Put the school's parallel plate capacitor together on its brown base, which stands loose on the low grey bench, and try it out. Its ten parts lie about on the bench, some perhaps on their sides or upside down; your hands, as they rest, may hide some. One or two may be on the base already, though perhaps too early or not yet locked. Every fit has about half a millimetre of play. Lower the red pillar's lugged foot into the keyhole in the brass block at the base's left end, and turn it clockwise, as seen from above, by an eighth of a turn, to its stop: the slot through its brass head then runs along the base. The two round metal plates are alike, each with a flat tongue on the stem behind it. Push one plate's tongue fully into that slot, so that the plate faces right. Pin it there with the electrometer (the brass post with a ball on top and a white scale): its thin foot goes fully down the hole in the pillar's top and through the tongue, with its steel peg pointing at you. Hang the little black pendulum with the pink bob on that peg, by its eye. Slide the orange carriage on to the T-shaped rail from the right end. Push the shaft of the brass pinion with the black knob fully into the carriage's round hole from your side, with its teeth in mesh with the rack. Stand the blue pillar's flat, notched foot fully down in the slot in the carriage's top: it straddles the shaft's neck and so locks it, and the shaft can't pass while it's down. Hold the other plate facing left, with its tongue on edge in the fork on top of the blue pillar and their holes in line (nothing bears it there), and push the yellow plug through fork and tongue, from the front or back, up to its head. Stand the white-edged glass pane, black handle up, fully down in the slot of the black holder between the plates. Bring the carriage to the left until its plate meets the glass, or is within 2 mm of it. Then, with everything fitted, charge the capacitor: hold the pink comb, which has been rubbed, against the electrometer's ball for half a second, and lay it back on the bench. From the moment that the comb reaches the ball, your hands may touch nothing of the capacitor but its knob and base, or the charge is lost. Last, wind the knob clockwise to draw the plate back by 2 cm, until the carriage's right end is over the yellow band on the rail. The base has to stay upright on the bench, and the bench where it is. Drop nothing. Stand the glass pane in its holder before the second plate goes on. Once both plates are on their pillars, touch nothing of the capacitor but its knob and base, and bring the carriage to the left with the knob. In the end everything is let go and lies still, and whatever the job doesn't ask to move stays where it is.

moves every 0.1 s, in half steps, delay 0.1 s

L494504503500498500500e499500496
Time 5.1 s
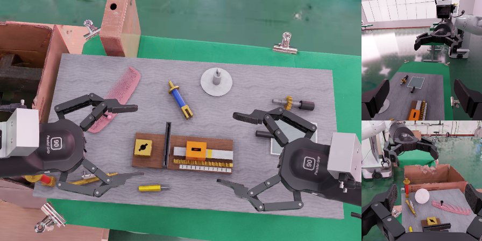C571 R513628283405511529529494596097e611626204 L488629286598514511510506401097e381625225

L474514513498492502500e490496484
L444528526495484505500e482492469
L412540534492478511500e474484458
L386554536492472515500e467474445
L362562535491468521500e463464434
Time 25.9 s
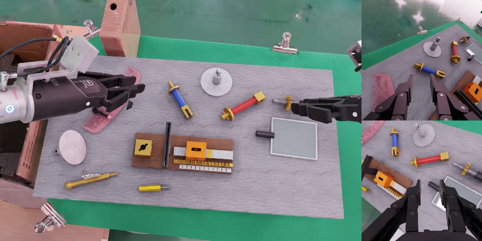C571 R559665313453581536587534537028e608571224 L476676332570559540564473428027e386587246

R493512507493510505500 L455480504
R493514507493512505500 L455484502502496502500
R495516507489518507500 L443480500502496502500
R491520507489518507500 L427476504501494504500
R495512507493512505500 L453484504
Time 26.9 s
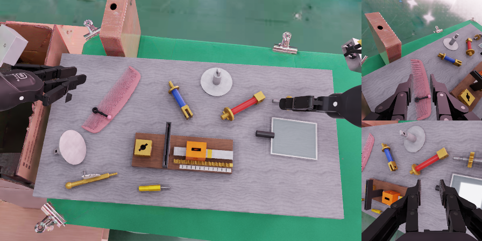C571 R556672316454582535588547505028e605572229 L447667334563561548571480432027e377582235

R495516507489518507500 L443480500502496502500
R493520509487520506500 L429476504504494503500
R495512507493512505500 L455484502
R494516511491516507500 L484492500
R494524515484526510500 L502496498
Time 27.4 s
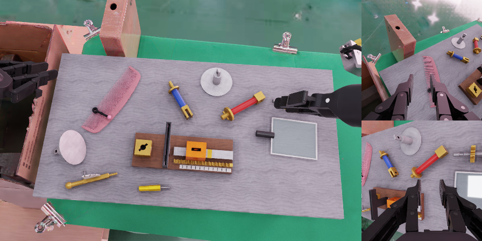C571 R554676318455582535585552488028e603573232 L435663334560562550573482434027e375581231

R488530514482530510500 L502496500
R488530514482530512500
R486530514482528512500
R488530512482530512500
R486530512482530512500
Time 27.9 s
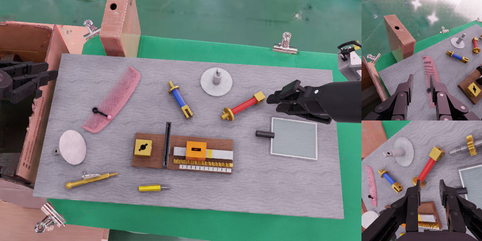C571 R551683321455583533572555458028e599576237 L435663334561562550573482434027e375581231

R490530517482530512500
R490526515482526510500
R491522509485522508500
R491518507489518507500
R495512503494510503500
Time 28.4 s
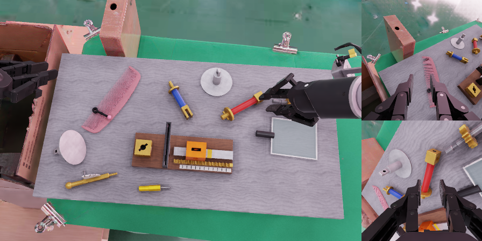C571 R548690324456584531554553434028e594580242 L435663334561562550573482434027e375581231

R497510506495508503500
R497510506493512505500
R494514503491514505500
R493512505491512505500
R495512505493510505500
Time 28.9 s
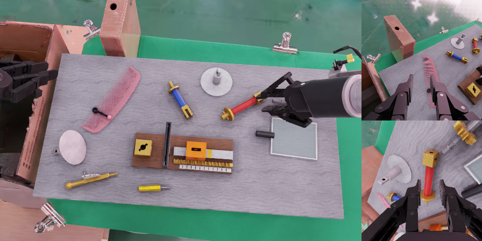C571 R547692326456584531544550426028e592582244 L435663334561562550573482434027e375581231

R498506502497506504500
hold
hold
hold
hold
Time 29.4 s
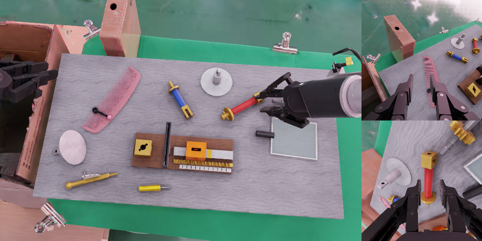C571 R547694326455584531541550423028e591585246 L435663334561562550573482434027e375581231

R491516509498502498500
R482536514
R480544513
R484540512498500498500
R485528508
R487520504
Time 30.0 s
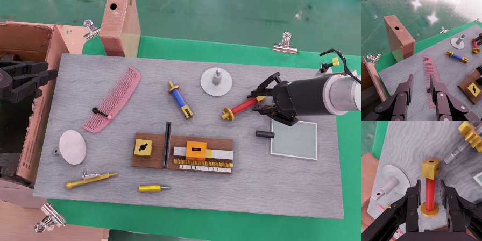C571 R543701330457585530541548422028e586590249 L435663334561562550573482434027e375581231

R496512501498500500472
R496504497498500500472
R498502498500500502484
R500502498500498500485
R500502498500500500485
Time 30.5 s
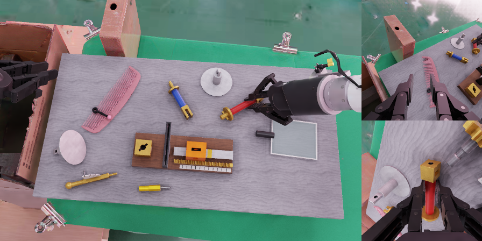C571 R542703330457585530541548422016e584592250 L435663334561562550573482434027e375581231

R498502498500500500485
R500484498
R500466498
R500454502
R502454502
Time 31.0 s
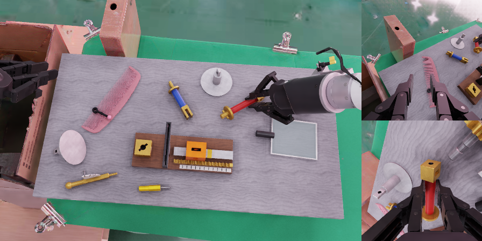C571 R542699330457585530540548422016e584589250 L435663334561562550573482434027e375581231

R502474500
R500490500
R500500498
R501498504
R501498506
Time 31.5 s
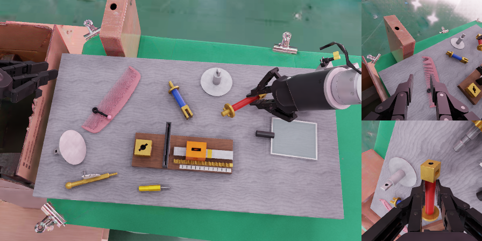C571 R542695329457585529541548422016e585585249 L435663334561562550573482434027e375581231

hold
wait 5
R489460494508486501490
R477420489516472504490
R469416488519470507490
R470438484520470505490
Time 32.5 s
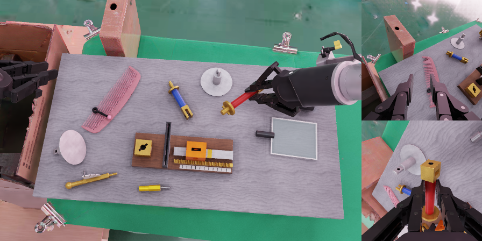C571 R539685329452582530550554432016e588582247 L435663334561562550573482434027e375581231

R468454481520470503490
R468462483522470503490
R468470483522470505490
R468472483522472505490
R466476481522474503490
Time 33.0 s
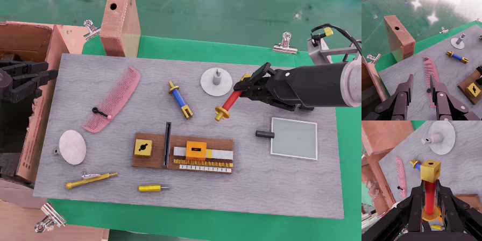C571 R531674326440574531563567461016e594581243 L435663334561562550573482434027e375581231

R464476481524474503490
R468480483526474504490
R468482483526474504490
R468482483526476504490
R466480483526476504490
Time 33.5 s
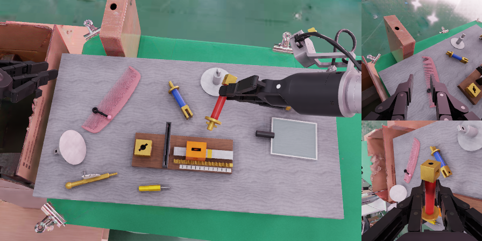C571 R522668322431565532567574495016e598584239 L435663334561562550573482434027e375581231

R466482483526476504490
R464482481526476504490
R463486477528478504490
R463486479527478506490
R464486483528480504490
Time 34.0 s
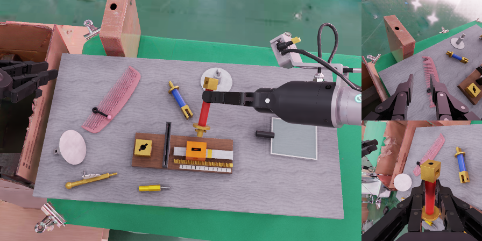C571 R513664318422555531563572530016e602590236 L435663334561562550573482434027e375581231

R464484483530480504490
R464486481532480504490
R464490481530482504490
R462488481530482504490
R462488483532484504490
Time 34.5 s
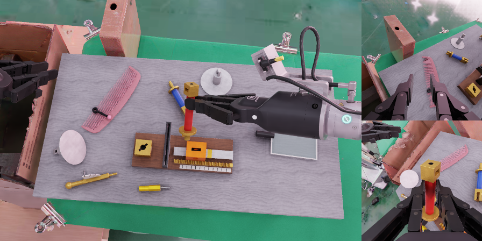C571 R504661314415543531552560560016e603598234 L435663334561562550573482434027e375581231

R462490481532486504490
R462492481532486504490
R462494483534486503490
R460494480534488503490
R457496478532488504490
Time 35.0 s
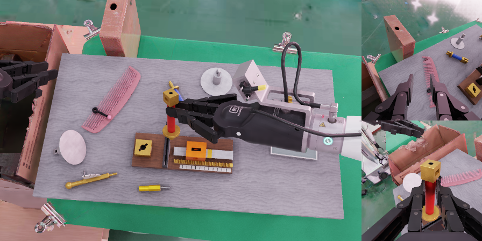C571 R494659310410531531542537583016e604607231 L435663334561562550573482434027e375581231

R458498480534490505490
R456504480534492503490
R455508476534492503490
R459530478526496500490
R466544483518500499490
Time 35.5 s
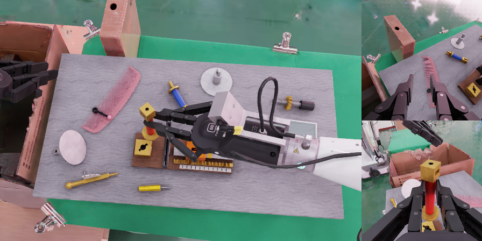C571 R484660305407520532534509594016e602619228 L435663334561562550573482434027e375581231

R474544486512500500490
R481528489508500501490
R489524492
R492522497502502500490
R495520495
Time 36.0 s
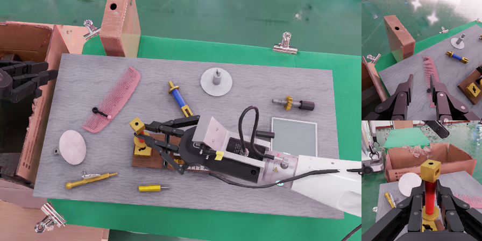C571 R479670303408518534535500594016e599627225 L435663334561562550573482434027e375581231

R495514495
R496512497
R495510495
R495510493
R495504493
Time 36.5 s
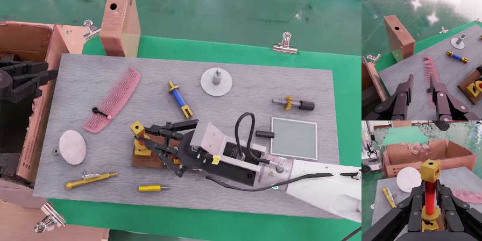C571 R479674303408518535536500593016e597630224 L435663334561562550573482434027e375581231

R497504495
R497504495
R497502495
R497496495
R497496495
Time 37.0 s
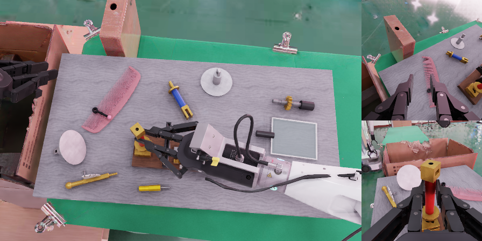C571 R478676303408518535536500593016e596632224 L435663334561562550573482434027e375581231

R497496495
R497496495
R497496495
R498496498
hold
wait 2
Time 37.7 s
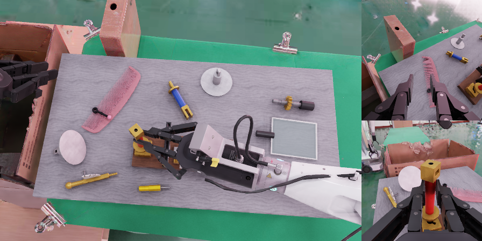C571 R478676303408517535535500594016e596632225 L435663334561562550573482434027e375581231

hold
R502504502
R502506502
R500504500
R498504498
R498504498
R498504498
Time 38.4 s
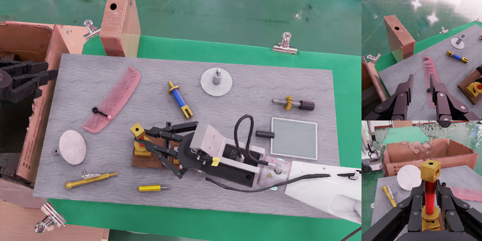C571 R478676303408518535535500594016e596632225 L435663334561562550573482434027e375581231

R498504498
R500504498
R500504498
R500504500
R500506500
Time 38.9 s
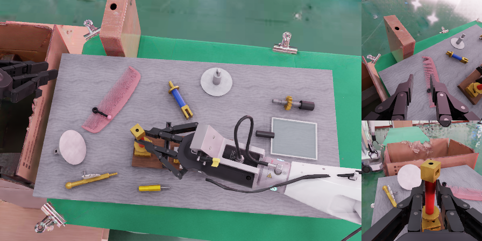C571 R478677303408517535535500594016e595632225 L435663334561562550573482434027e375581231

R500506500
R500508500
R500508500
R500508500
R500508500
